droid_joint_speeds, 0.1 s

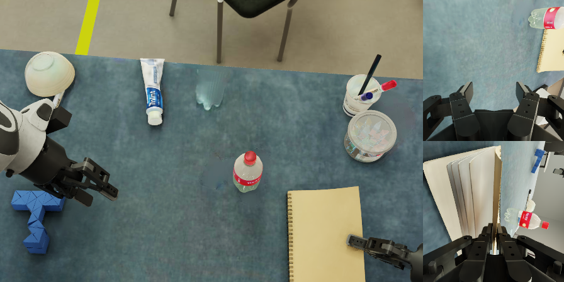R joints -32 19 -21 -154 63 107 39, 270 -332 64, 39 81 -44, 3 47 88, 6. L joints 11 -10 -8 -157 -45 122 -5, 316 151 150, -21 -59 -78, 1 -80 60, 60. Camera 48 -63 1008, 41 2 -91, 4 -100 0

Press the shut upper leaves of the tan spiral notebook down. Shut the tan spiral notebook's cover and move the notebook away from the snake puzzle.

[0.00, 0.00, 0.00, 0.00, 0.00, 0.00, 0.00, 0.53, 0.00, 0.00, 0.00, 0.00, 0.00, 0.00, 0.00, 0.30]
